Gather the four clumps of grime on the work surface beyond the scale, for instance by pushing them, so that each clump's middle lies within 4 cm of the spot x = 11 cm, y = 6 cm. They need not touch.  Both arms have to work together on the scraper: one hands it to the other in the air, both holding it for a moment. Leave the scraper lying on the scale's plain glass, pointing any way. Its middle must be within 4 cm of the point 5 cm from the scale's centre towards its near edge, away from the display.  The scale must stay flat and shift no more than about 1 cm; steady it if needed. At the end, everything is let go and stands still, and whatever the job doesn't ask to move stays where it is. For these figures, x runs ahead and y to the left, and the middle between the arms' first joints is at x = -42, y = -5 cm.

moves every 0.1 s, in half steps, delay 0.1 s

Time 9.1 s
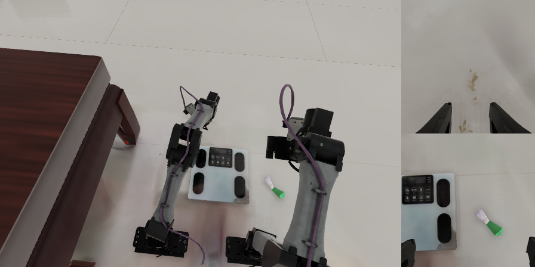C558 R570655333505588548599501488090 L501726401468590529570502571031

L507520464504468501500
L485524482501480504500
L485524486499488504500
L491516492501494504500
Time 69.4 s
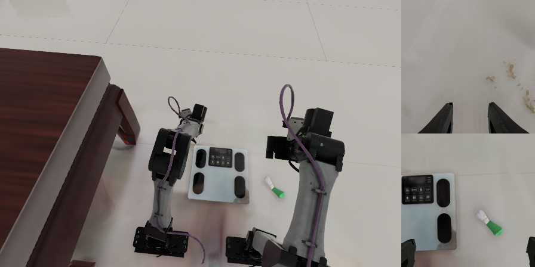C558 R570655333505588548599501488090 L486723396479583551595505530029

L533472480499626492500
L535476471497628492500
L536480463496630495500
L535482452495630497500
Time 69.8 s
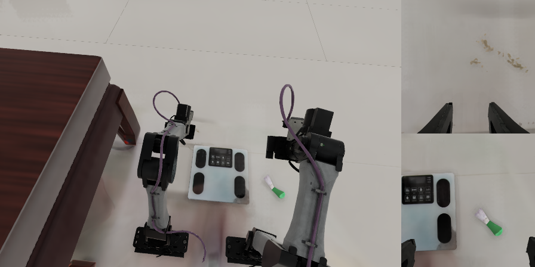C558 R570655333505588548599501488090 L486722392513587547595502468029

L533480449495630497500
L532478451497630497500
L528492444494628500500
L523514431488628502500
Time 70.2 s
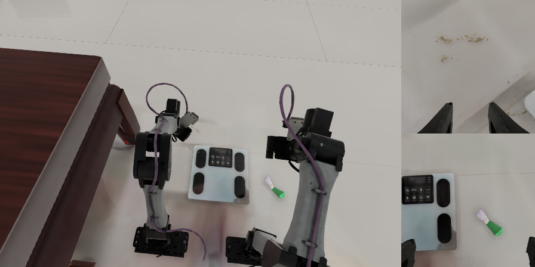C558 R570655333505588548599501488090 L488717389533589531561505421029

L520526421486626503500
L517524420486624503500
L516524427488622502500
L516524434490620501500
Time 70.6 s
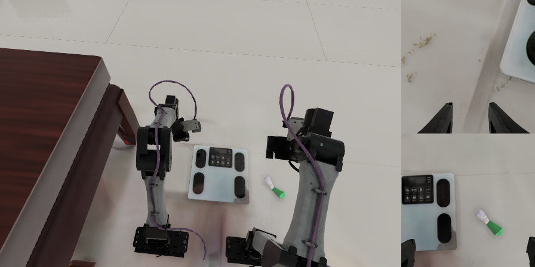C558 R570655333505588548599501488090 L489720384537593508513504401029

L516526442492606501500
L514526447492590501500
L512520456491562499500
L509514465491538497500
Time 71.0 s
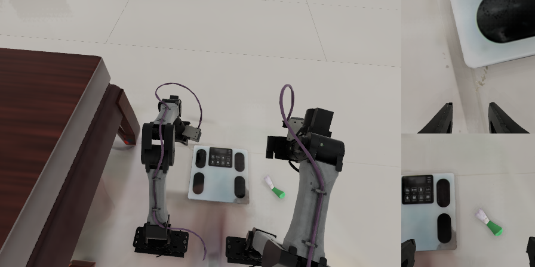C558 R570655333505588548599501488090 L490724379532594489461503408029

L509520470491520497500
L514528474490510495500
L518532477490504495500
L521536476490502495500
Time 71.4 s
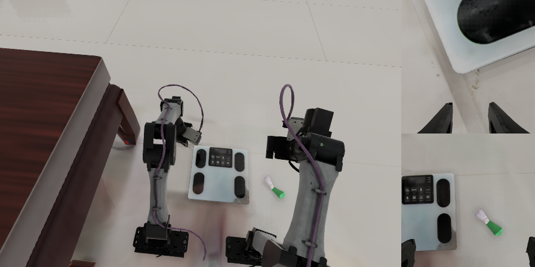C558 R570655333505588548599501488090 L490725379531594487454503411029

L519530475488502496500
L513524477488500496500
L509520478490500495500
L508516480490500495500
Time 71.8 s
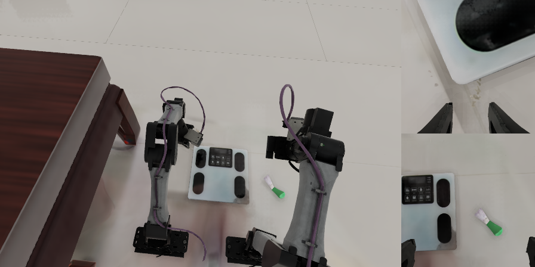C558 R570655333505588548599501488090 L492727378531594486453502412029

L508514480490498495500
L508514478490498495500
L508512478490498495500
L507510483492500496500
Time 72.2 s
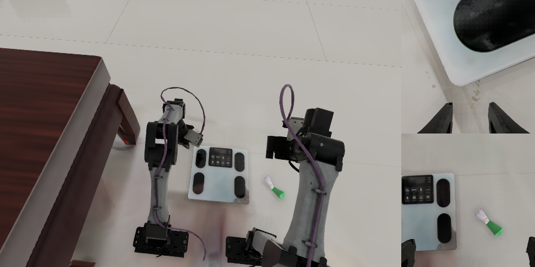C558 R570655333505588548599501488090 L492728377531594485453501412029

L508504491494500496500
L506500494
L505496496
L503496497
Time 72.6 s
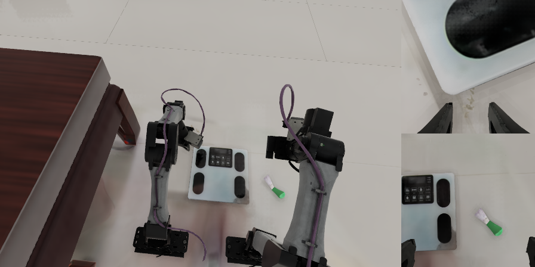C558 R570655333505588548599501488090 L492729376532593482453500412029

L501496497
hold
hold
hold
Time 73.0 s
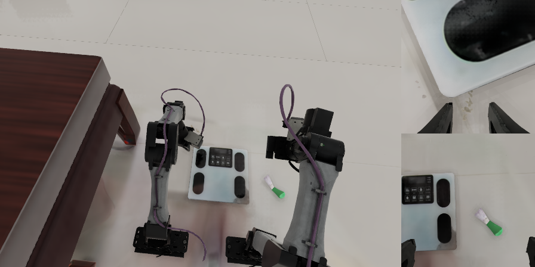C558 R570655333505588548599501488090 L493729375533593482453499412029

hold
hold
L499498503
L499498503
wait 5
L505504503
L509512503
L509516501
L504522501498498501500
L499526496
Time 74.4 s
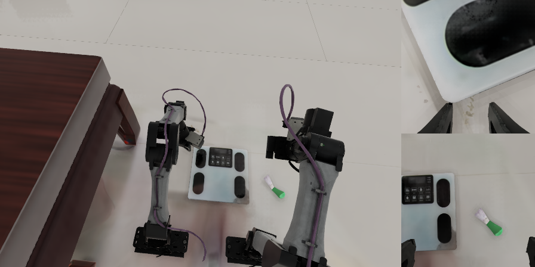C558 R570655333505588548599501488090 L494729375533593482452500412029

L496530493494496502500
L495532491495496504495
L494534489493498504495
L495528491495498504487
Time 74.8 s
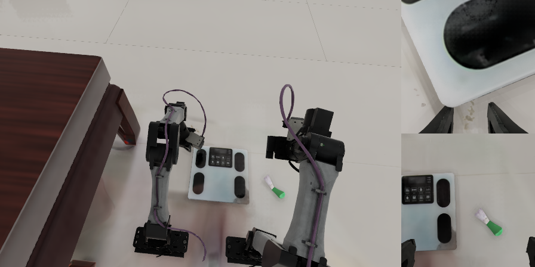C558 R570655333505588548599501488090 L494731375532593481452499412025

L495524491495498504490
L494524489493498504487
L492526488493498504492
L492524488493498504500
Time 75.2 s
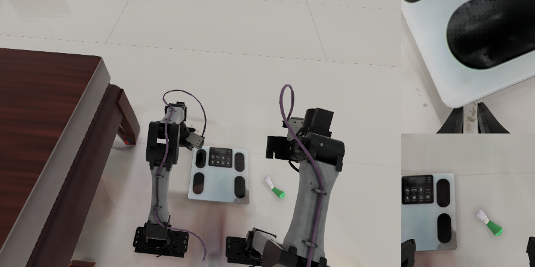C558 R570655333505588548599501488090 L494731375533593482452500412009

L492524488493498504500
L494524487493498504500
L494524487493498504500
L494522487493498504500
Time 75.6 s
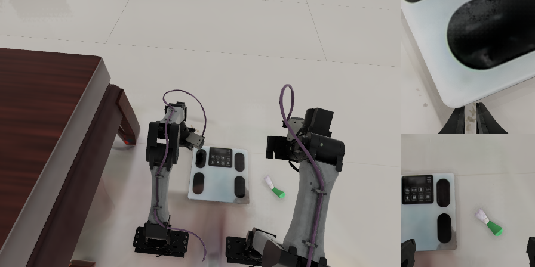C558 R570655333505588548599501488090 L494731375533593482453500412009

L492522488493500504500
L492522488495500504500
L492522488495500504500
L494522487495500504500
L494522487495500504500
L495490504503498497500
L496458518512498492500
L495440516512498492500
L493422517510498492500
L496418518510486492500
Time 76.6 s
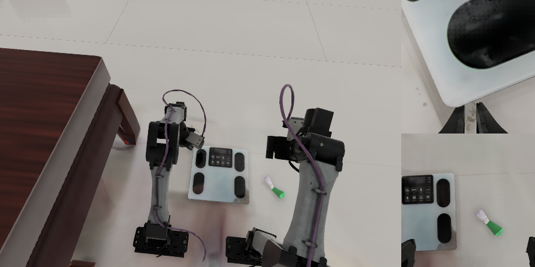C558 R570655333505588548599501488090 L493731375533592481454498411009

L499418528512476492500
L500418538514450491500
L499418547511430490500
L498422562511414490500
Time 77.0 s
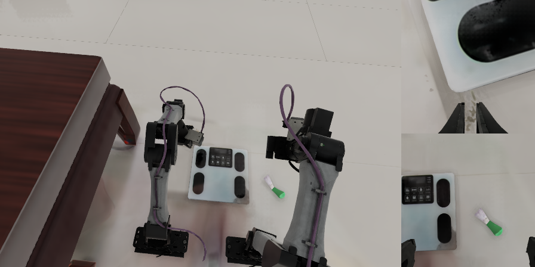C558 R570655333505588548599501488090 L493726376535592485466498406009

L495424580513406489500
L500430589513402489500
L504434592513400489500
L510438594514398491500
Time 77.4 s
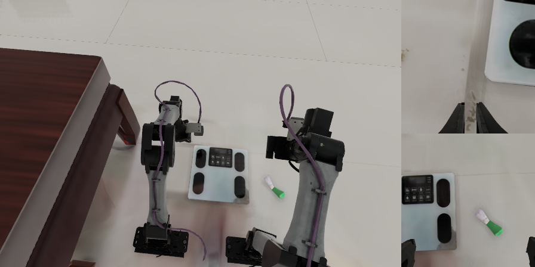C558 R570655333505588548599501488090 L492723384538593501514496401009

L517440595514398491500
L520448590517398494500
L527456586517400494500
L521462573518402496500
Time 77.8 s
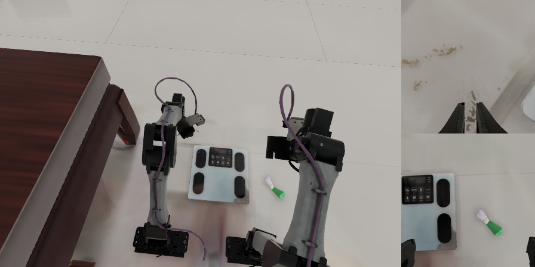C558 R570655333505588548599501488090 L495725391533593515558493419009

L511462570520404495500
L499460559522424497500
L495452554524444496500
L491462549525466500500
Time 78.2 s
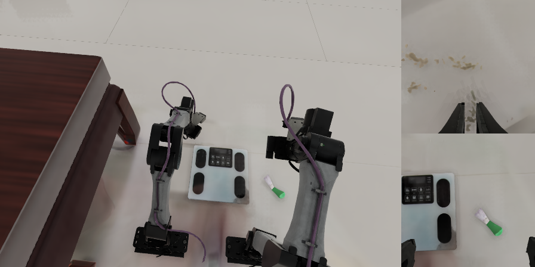C558 R570655333505588548599501488090 L497729394523595523584493446009

L492476545524480502500
L492488539520488504500
L493496534518494504500
L494492534518496504500
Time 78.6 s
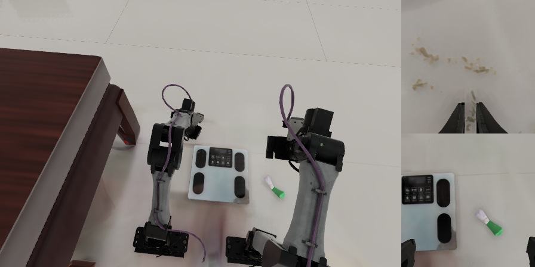C558 R570655333505588548599501488090 L496731395520594527588495452009

L496490531516496503500
L494490527514496504500
L496490525514498504500
L497490522511498502500
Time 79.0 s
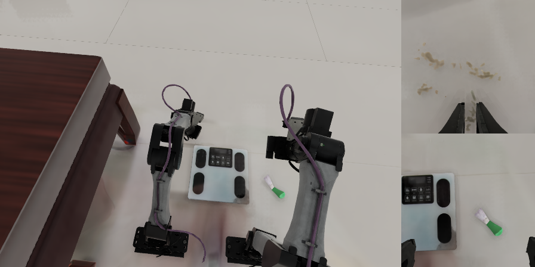C558 R570655333505588548599501488090 L496731396519594529588496453009

L497490522511498502500
L498490518509498503500
L499492515509500501500
L501492510
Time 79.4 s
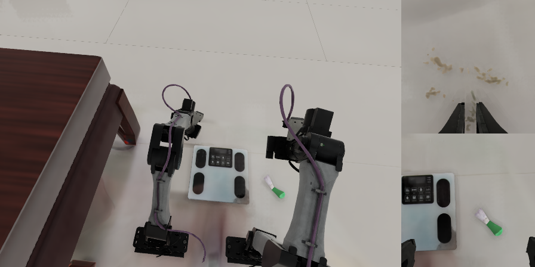C558 R570655333505588548599501488090 L495731398517593532589500454009

L503492508
L502492506
L502492506
L503492501
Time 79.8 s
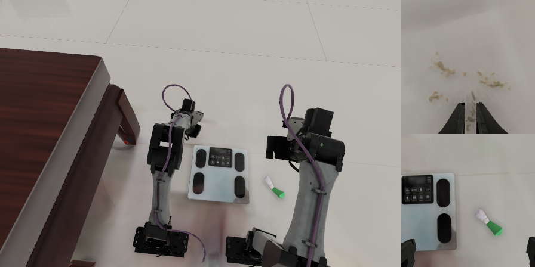C558 R570655333505588548599501488090 L495731399517593533589500454009

L500494500
L502494499
L502494499
L502494499
L502494499
L500494500
L502494499
L502494499
L502494499
L500494500
L502494499
L502494499
R507514496500492500472 L500494500499500498509
R515526489500484500472 L500492500499500498509
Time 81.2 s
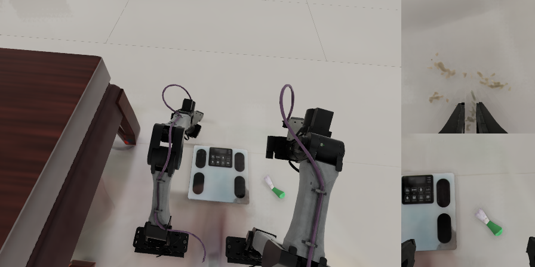C558 R570655333505588547599501488084 L495731399517593534589500454010

R533564474500468500485 L501486502499500498506
R543590464504450499500 L501482504
R550616460508434497500 L502454506
R550626466512422498500 L501428508
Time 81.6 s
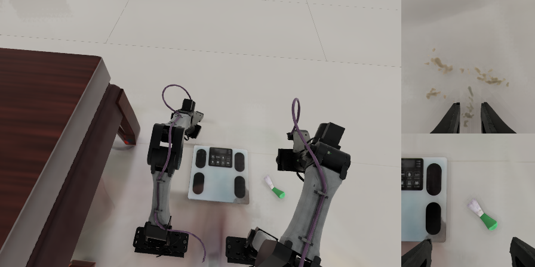C558 R579671325497591542600504499063 L495731397517594531589499454017

R546632474518416496500 L498382507509484495539
R544640481520412495500 L496352501515466493539
R537644485520412495500 L490350484517454494521
R533646487519414494500 L487364475517448494500
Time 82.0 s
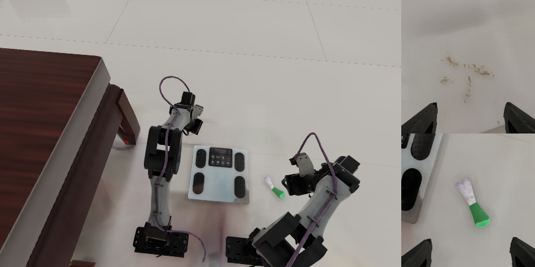C558 R588692318483590540596507526063 L495715397517592536591499459055

R525628492521422493500 L484424478508458497500
R519612494519432494500 L482482483498470501500
R511576501517452494500 L481522494493480504500
R503552503513468496500 L484530495493486504500
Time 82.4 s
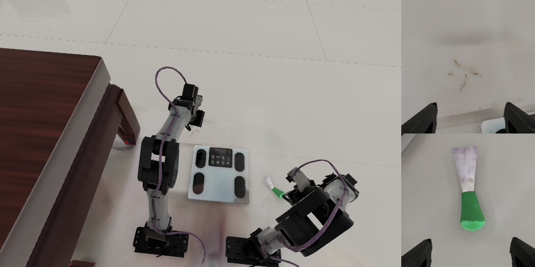C558 R594715315470589535580503560063 L496698394514588546597498474055

R494524502510482499500 L485528499495490504500
R487512500508490504500 L487526500495492504500
R482506498504494507500 L491520503497494503500
R480506496501496510500 L495516504
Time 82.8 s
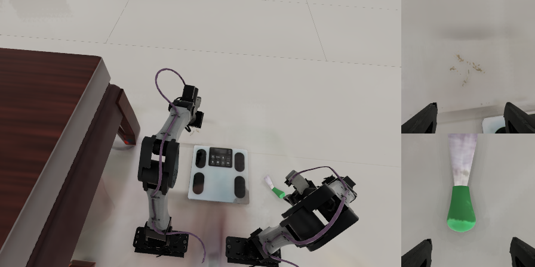C558 R596717316472589537576497565063 L494699394512589545597499477055

R478504497500498513500 L497516505
R478504497500498513500 L499510504
R479504494500500513500 L501504504
R481502494499500511500 L501498504
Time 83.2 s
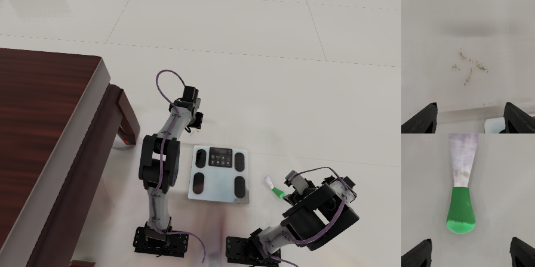C558 R595718316470588538575497566063 L494702394510590543598499479055

R485500494498500507500 L501494504
R491500497 L501494504
R495500497 L501496504
L501496502
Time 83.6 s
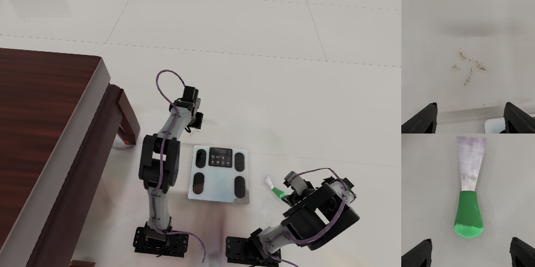C558 R593718316468587537575500566063 L494702394510589544598499479055

L501496502
L501496502
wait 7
R499514504
R497530509
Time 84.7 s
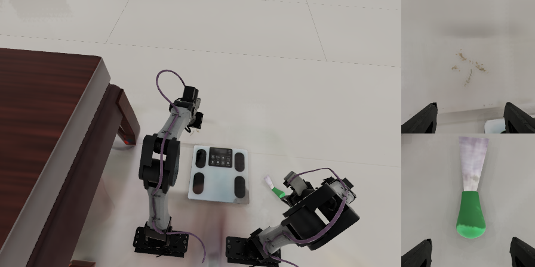C558 R593718315467587537575500566063 L494701394510589544598499479055

R496548514
R498562520
R501554523
R507542521503500495500
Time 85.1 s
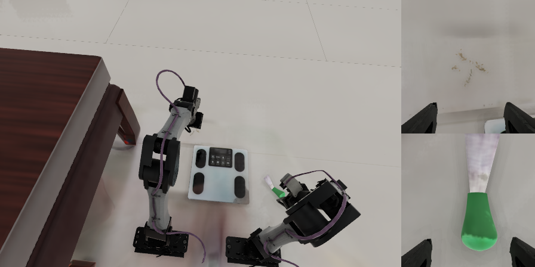C558 R590726315465587535575504566063 L494701394510589544598499479055

R513522519504500492500
R511512515504500494500
R506506513
R503506509
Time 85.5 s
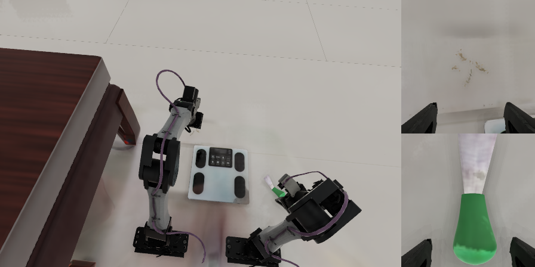C558 R591728317467587537576501565063 L494701394510589544598499479055

R503506508
R501506508
R500504506
R500502506
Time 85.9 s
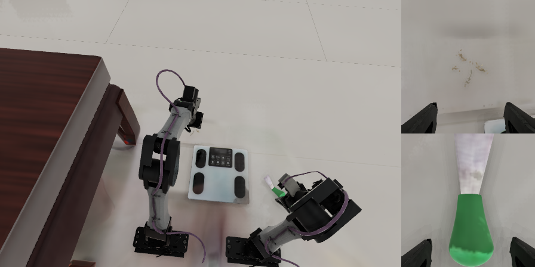C558 R592729318467587537575500566063 L494701394510589544598499479055

hold
hold
hold
hold
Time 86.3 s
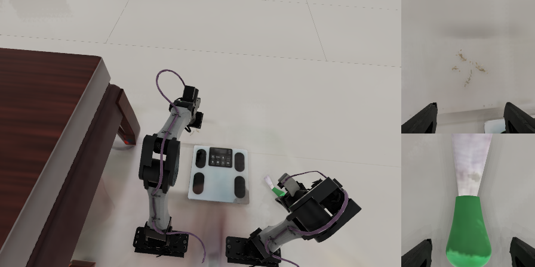C558 R592729318468587537576500566063 L494701394510589544598499479055

R500498500500500500460
R500498500500500500460
R500500500500500500460
R500500500500500500468
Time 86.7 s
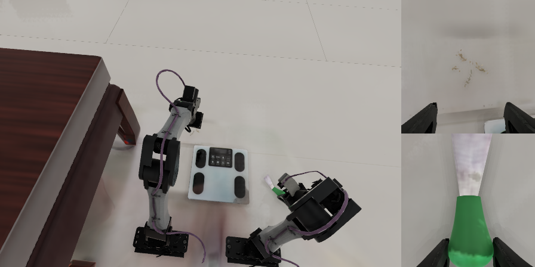C558 R592729318468587537576500566034 L494701394510589544598499479055

R500500500500500500468
R500500500500500500468
R500488500 L501496491494494502500
R498476501 L502494480488486502500
R482446502 L507488453473466503500
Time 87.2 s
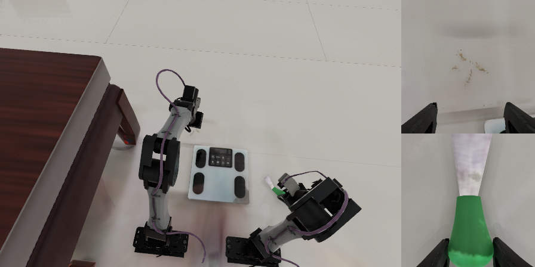C558 R591729318467587537576501566034 L494700394510589544598499480055

R466416505500496500490 L509492427459450503500
R429396514501494497490 L516494397446436501500
R394394519502494499490 L514504373435428501500
R358414518499494503490 L508512356427422497500
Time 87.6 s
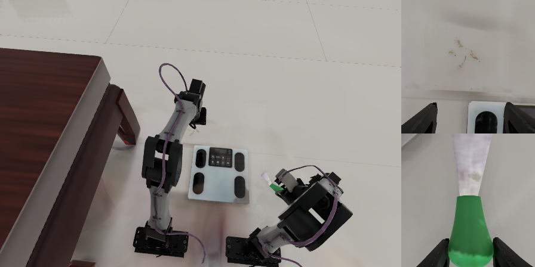C558 R583716321469587537572496570034 L498692386504595531600495504055

R337438511494498508490 L507512346427420495500
R335462511492502509490 L515510345427420489500
R341472518492508507490 L525508344428420482500
R358480525494512502490 L539506354432420474500
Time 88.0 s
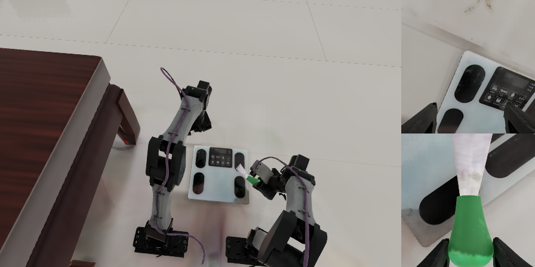C558 R552708323461587531563500578034 L500692369503600504592496540055

R373486537497514499490 L547504359435422471500
R403490545503518495490 L549502376446432472500
R425492553507520496490 L550496392458444474500
R457492555509522495490 L543494420471462482500
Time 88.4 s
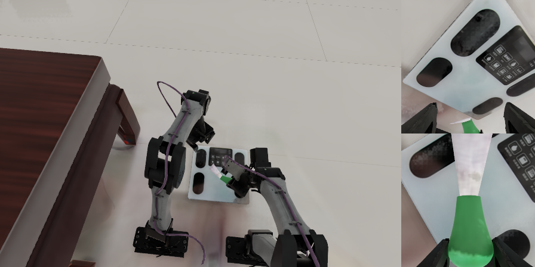C558 R530708325459588525560505580034 L506694353519597483573498568055

R476490554511520496490 L536498444479476488500
R496482550513518496490 L523500463485486494500
R503476547518514496490 L511502471489490498500
R507474544518510496490 L505500471489492499500
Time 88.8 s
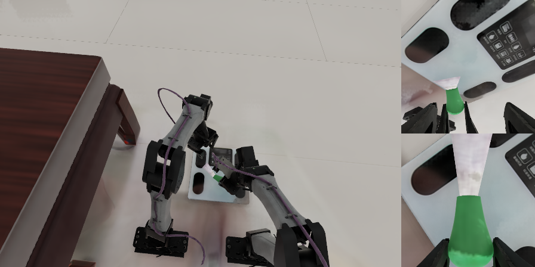C558 R527710326461589525565507576034 L511693350525595481567497574055

R507474540518506496490 L501500472489494499500
R505474539518504496490 L501500470489496499500
R504476537518504496490 L501498470489498499500
R505478532516502497490 L500498475492498501500
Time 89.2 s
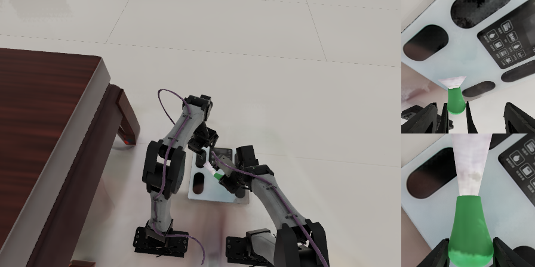C558 R527709328463589527566505575034 L511694349526595480566498575055

R503486520510502499490 L500496481494498500500
R501490510506500500490 L499498485
R501494504 L497500492
L499502496
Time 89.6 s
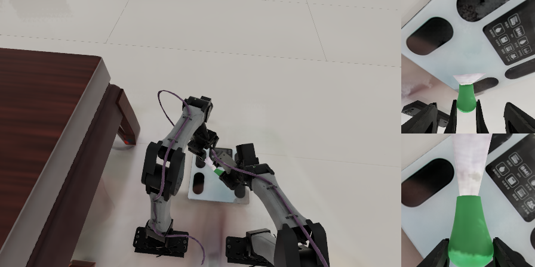C558 R527707331464588532567501575034 L511693346526594478565500576055

hold
hold
hold
hold
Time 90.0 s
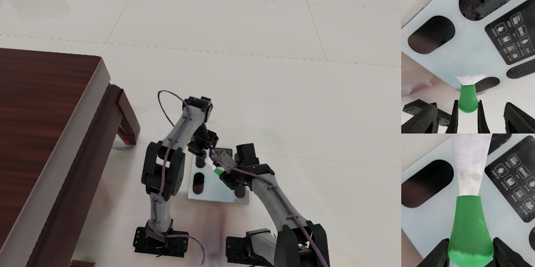C558 R527706331464587532567500575034 L511693346526594478565500576055

hold
L500516500501502502500
L502532499
L503550501500504500500
L505560509
